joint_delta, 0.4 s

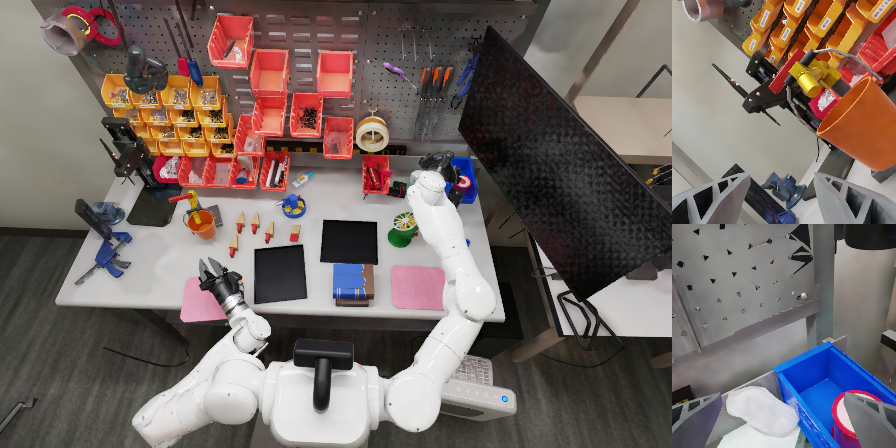R joints 9 -54 7 -60 115 23 -58, 756 -356 281, 82 -38 -42, -46 -88 -11, 66. L joints -62 39 102 -130 -14 40 77, 392 430 138, 74 64 18, 53 -40 -75, 34. Camera -113 -34 1198, 54 3 -84, 7 -100 1

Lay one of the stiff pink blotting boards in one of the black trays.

R500500500500500500500499 L689589428536643490587501
